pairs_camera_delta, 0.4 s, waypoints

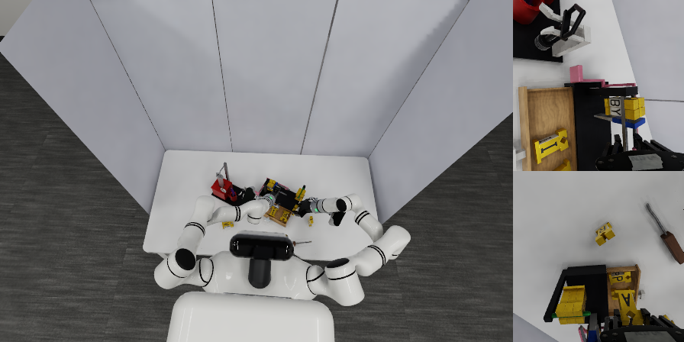R 193 179 1380, -46 18 87, -52 74 -42, 36. L 104 103 1451, 34 -20 92, 34 -88 -32, 24. Camera 1458, 0 -48 -88

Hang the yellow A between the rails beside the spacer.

R: rotation rx=-0.1 ry=+0.0 rz=+0.1 grip=-12 | L: position x=+8 y=-3 z=+16 rotation rx=-0.2 ry=+0.2 rz=-0.1 grip=-1
